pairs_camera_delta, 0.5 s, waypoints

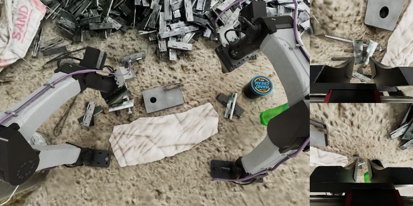R 290 -142 641, -12 6 99, 82 -56 13, 31. L -162 -36 691, 48 14 87, 41 84 -36, 51. Camera 716, -4 -28 -96

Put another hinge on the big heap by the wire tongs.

R: position x=+0 y=-1 z=+0 rotation rx=+0.1 ry=+0.0 rz=+0.0 grip=-1 | L: position x=+4 y=-10 z=+7 rotation rx=+2.2 ry=+0.5 rz=-1.3 grip=-1
